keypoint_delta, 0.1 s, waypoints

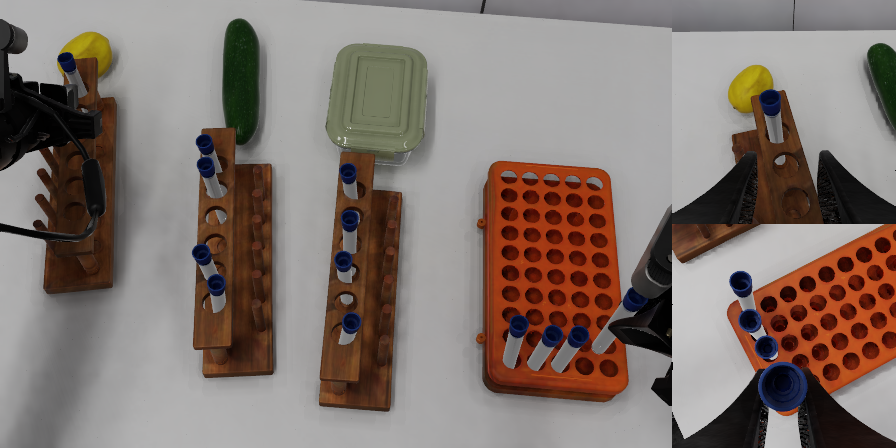R 235 583 237, -41 87 26, 54 0 84, 11. L -269 593 469, 10 61 79, 99 -1 -12, 29. Camera 739, 0 87 49, 100 0 0

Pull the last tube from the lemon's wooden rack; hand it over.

R499514499504499507491500488 L494503520503490509494489509
